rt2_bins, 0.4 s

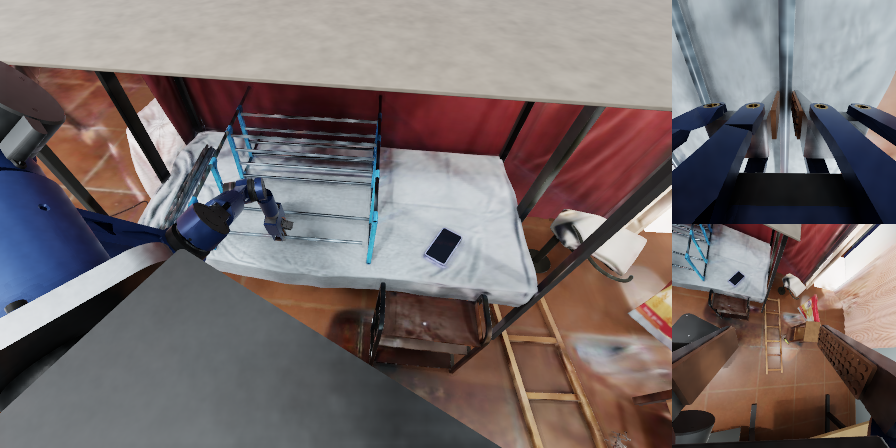R 284 -445 950, 54 0 -84, 47 -83 30, 75. L 489 554 52, 20 9 -98, -88 -41 -22, 12. Base. Head 31 52. Camera 14 31 996, 52 32 -79, 52 -85 0

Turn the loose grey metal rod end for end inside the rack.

0 128 128 128 128 128 128 1 133 118 124 128 128 128 255 128 128 128 128 128
